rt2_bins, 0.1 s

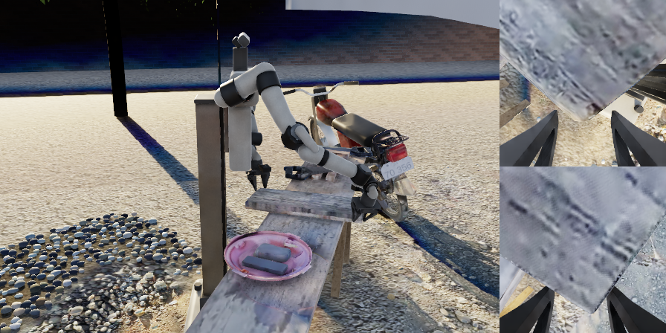R 508 -231 27, -19 27 -94, 96 26 -12, 45. L 118 95 23, 15 -34 -93, -91 -42 1, 45. Base. Camera 73 -1857 845, 0 94 -34, 100 0 0

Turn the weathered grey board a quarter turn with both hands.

0 128 128 130 128 128 128 131 125 130 129 130 131 127 130 128 128 128
